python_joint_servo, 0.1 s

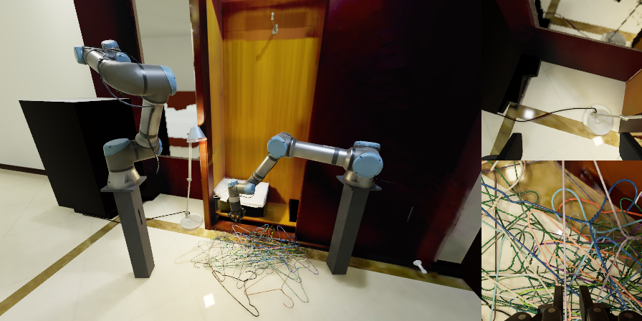R joints -209 -3 62 -138 273 42, 203 23 234, -11 -14 -98, 32 -94 10, 18. L joints -45 -55 -109 -85 71 41, 380 710 1082, 49 0 -87, 1 -100 0, 88. Camera -946 46 1149, 93 -3 -35, -3 -100 1
right.servo_j([-3.655, -0.052, 1.075, -2.406, 4.770, 0.730])
right.gripper.move(0.018)
left.servo_j([-0.780, -0.957, -1.907, -1.480, 1.245, 0.716])
left.gripper.move(0.088)

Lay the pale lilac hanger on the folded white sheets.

right.servo_j([-3.653, 0.014, 1.025, -2.424, 4.771, 0.731])
